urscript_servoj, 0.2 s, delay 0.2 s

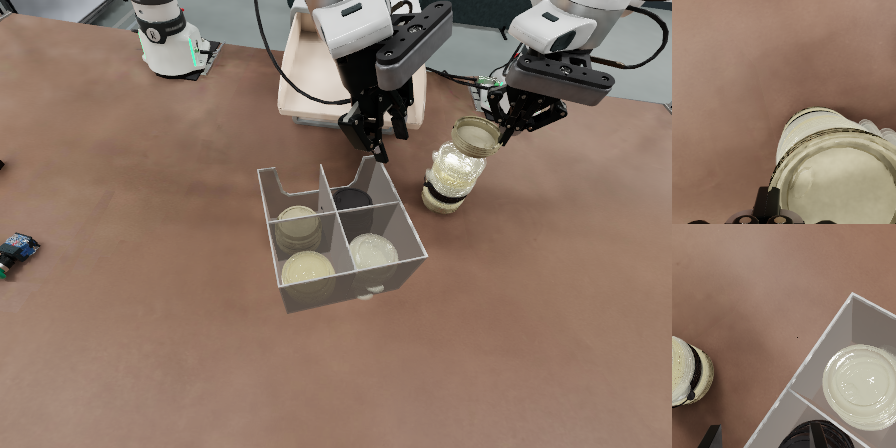R joints 45 34 1 -81 22 135 -22, 535 85 245, 6 45 -89, 83 -52 -20, 54. L joints -14 -6 -15 -135 0 129 -14, 431 303 211, 0 2 -100, -23 -97 -2, 3. Camera 932 5 567, -59 2 -81, -9 99 9
servoj([0.7776, 0.5850, 0.0133, -1.4140, 0.3768, 2.3544, -0.3912]) # right
rq_move(99) # right
servoj([-0.2415, -0.1107, -0.2660, -2.3565, -0.0012, 2.2455, -0.2482]) # left
rq_move(247) # left

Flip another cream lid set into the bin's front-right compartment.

servoj([0.7004, 0.4731, 0.2102, -1.6164, 0.3151, 2.7581, -1.1998]) # right
rq_move(58) # right
servoj([-0.2074, 0.0455, -0.0882, -2.0760, -0.4334, 1.9841, 0.2809]) # left
rq_move(255) # left
